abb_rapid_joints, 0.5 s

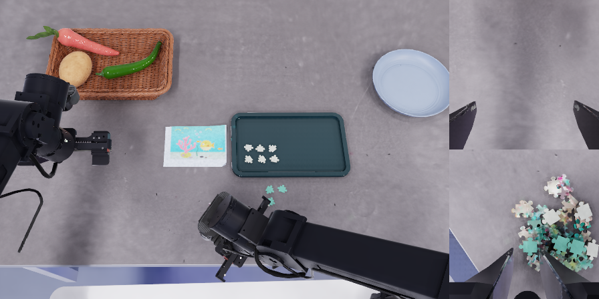R joints 60 86 47 -29 5 3, 171 -33 36, 24 28 -93, 82 -57 5, 23. L joints -7 86 73 -62 -2 -7, 312 264 139, 24 0 -97, -1 -100 0, 87. Camera -4 -3 848, 41 -2 -91, -3 -100 1
T_ROB_R: MoveAbsJ [60.2,86.5,47.2,-28.8,5.3,3.3], vmax, fine, tool0;
T_ROB_R: g_MoveTo 23.0;
T_ROB_L: MoveAbsJ [-6.9,86.2,72.9,-62.3,-2.4,-7.4], vmax, fine, tool0;
T_ROB_L: g_MoveTo 87.0;

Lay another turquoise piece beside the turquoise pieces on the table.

T_ROB_R: MoveAbsJ [59.8,89.5,47.1,-26.3,5.0,3.0], vmax, fine, tool0;
T_ROB_R: g_MoveTo 24.0;
T_ROB_L: g_MoveTo 87.8;
